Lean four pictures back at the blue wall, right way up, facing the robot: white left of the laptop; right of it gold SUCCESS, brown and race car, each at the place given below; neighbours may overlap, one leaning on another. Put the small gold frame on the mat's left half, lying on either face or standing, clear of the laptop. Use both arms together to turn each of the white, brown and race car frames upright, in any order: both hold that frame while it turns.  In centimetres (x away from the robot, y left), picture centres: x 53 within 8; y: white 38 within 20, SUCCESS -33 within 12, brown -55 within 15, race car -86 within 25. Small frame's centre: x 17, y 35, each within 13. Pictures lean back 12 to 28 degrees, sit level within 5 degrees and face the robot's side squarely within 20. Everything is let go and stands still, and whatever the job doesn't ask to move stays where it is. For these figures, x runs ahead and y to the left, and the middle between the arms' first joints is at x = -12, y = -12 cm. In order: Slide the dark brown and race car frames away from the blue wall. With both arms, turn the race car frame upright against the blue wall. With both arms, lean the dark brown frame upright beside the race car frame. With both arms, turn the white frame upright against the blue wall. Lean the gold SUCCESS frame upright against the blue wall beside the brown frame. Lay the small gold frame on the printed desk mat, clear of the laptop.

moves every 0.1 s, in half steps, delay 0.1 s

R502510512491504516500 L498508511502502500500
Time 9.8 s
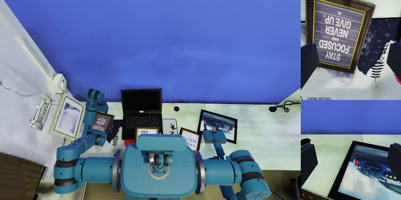C558 R616790377502537593600499498072e616773234 L403787397499600502600501499072e396761342

R505522526482510534500 L493522518500504498500
R505524540476518543500 L490528524500506498500
R507530546469524551500e537534607 L489530529500506500500
R500520553471526552500e525534621 L486536535500508500500
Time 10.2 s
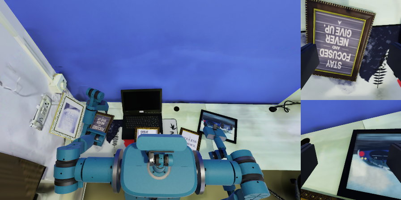C558 R617797383499556583594529481072e620778249 L402791404500600504600500495072e393761343

R499520549469528549500 L485542541502510500500
R494520546465534543500 L485544541502508500500
R493518548463538540500 L485544541502508498500
R485514552464542537500 L487540537502508498500
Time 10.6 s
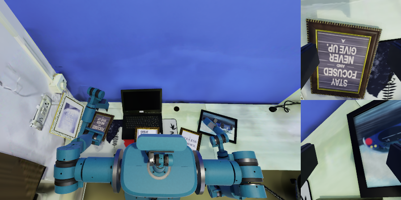C558 R616803392497576565572547449072e617783277 L400800415501600508599500487072e390759344

R479512551468544535500 L486538535500508500500
R474518546466546533500 L490536532500508500500
R474518546465548529500 L489532527500506500500
R470514546466550523500 L490530522500504500500
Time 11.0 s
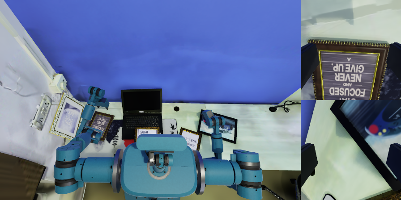C558 R613807401497590543535541416072e607780306 L398807423502600510598500480072e388757346

R469516542465552519500 L491526518500504500500
R467520541465550517500e477450602 L493524516500504500500
R466520537466550515500e487446594 L493524516500504500500
R473514531471542510500 L494524509
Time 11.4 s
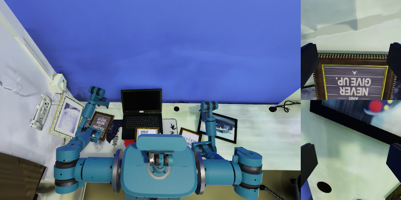C558 R608812408498599517492517402072e599770328 L397811428502599512597501477072e388755347

R476514525475534509500 L495524505
R479516520481528508500 L496524499
R483518516485524505500 L497522494
R487526508492512501500 L497520494
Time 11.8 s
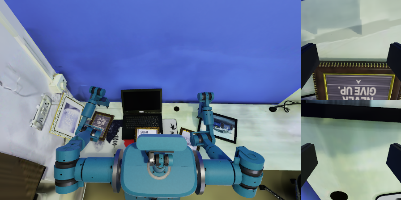C558 R605815413496600502469501405072e598763339 L396815430502599512597501477072e388754348

R493534503e517504495 L497520493
R494520499e519506494 L497514493
R500506498 L499508494
R496502501 L499506494
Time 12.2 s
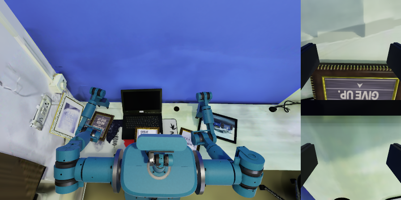C558 R604819413497600502469500405072e599762340 L396817430502599512597501477072e388755348

R496502499 L497504494
R496502499 L497504494
R494502501 L497506494
R496502501 L499504496
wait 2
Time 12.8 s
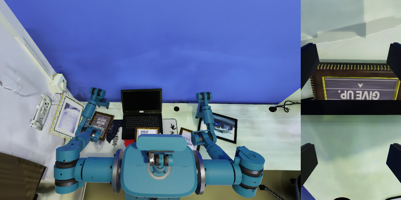C558 R604819413496600502469500405072e599762340 L396817430501599511597501477072e388755348

R500522500
R504544497
R505548495
R507544497
R515528493
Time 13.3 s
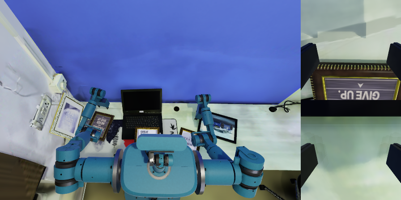C558 R605828414496600502468501405072e601764338 L396817430501599511597501477072e388755347

R522514490e527508491
R538506485e536512485
R553502478
R560502472
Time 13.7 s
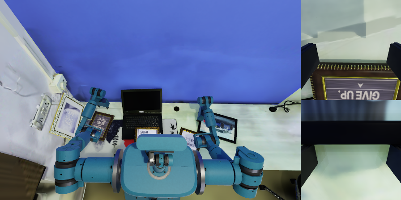C558 R612830410496600502469501405072e606766335 L396817430501599511597501477072e388755347

R567502467
R558502471
R547502477500502498500
R522490488
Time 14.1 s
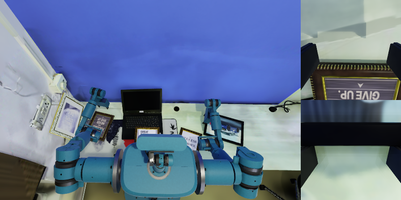C558 R624830404496600502468501405072e612768332 L396817430501599511597501477072e388755347

R500478498
R501454506500506500500
R508436509500514500500
R540458519504538501500
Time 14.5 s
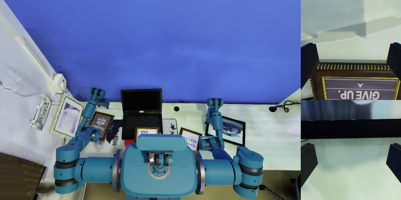C558 R625821404497600501463500407072e614767333 L396817430501599511597501477072e388755347

R570484527507558503500
R582496525507564503500
R578498526507566503500
R580498524505566503500
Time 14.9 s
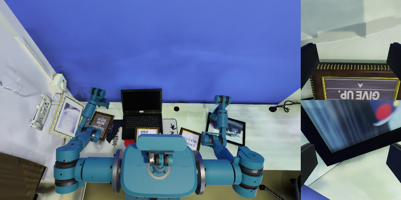C558 R641819409497600508424503435072e618764336 L396817430501599511597501477072e388755347

R580498526505564503500
R580498526507564503500
R580498524507564503500
R575498522505560503500
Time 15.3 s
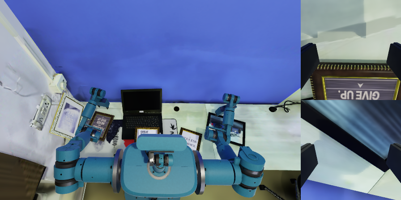C558 R658819415501599513402503481072e623760341 L396817430501599511597501477072e388755347

R574498523505558503500
R563498519504550501500
R550498515502540502500
R539498513502532502500
